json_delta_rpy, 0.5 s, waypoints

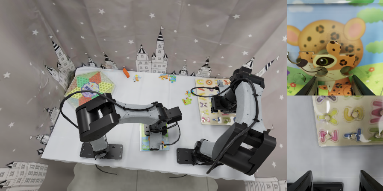R 190 -306 135, 0 0 -100, 0 -100 0, 54. L 104 -19 21, 0 1 -100, -10 100 1, 38. Camera -120 20 827, 47 3 -88, 6 -100 0

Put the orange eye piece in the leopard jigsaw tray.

{"right": {"position": {"x": 0.0, "y": 0.1, "z": 0.0}, "grip": 0.56}, "left": {"position": {"x": 0.4, "y": 1.2, "z": -1.7}, "rotation": {"roll": 0.3, "pitch": 0.2, "yaw": 0.1}, "grip": 0.35}}
